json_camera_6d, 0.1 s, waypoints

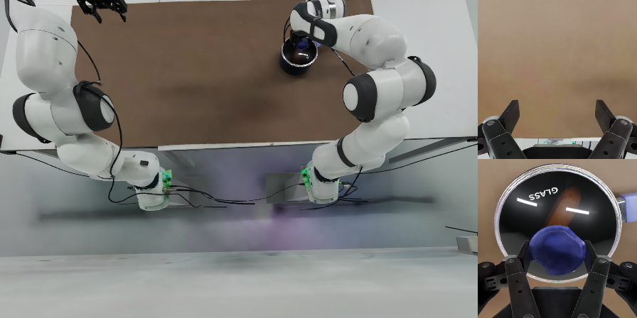R 286 -520 1141, -1 22 98, 98 -20 6, 62. L -469 -515 935, 2 28 96, 100 -5 0, 87. Camera 1137, 0 -21 -98
{"right": {"position": [0.286, -0.520, 1.141], "rotation": [-0.210, -0.954, 0.212, 0.978, -0.201, 0.060], "gripper": 0.062}, "left": {"position": [-0.469, -0.515, 0.935], "rotation": [-0.051, -0.959, 0.278, 0.999, -0.053, -0.001], "gripper": 0.087}}

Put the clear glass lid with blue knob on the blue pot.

{"right": {"position": [0.286, -0.521, 1.145], "rotation": [-0.207, -0.958, 0.197, 0.978, -0.200, 0.056], "gripper": 0.022}, "left": {"position": [-0.468, -0.514, 0.935], "rotation": [-0.050, -0.959, 0.278, 0.999, -0.053, -0.001], "gripper": 0.087}}
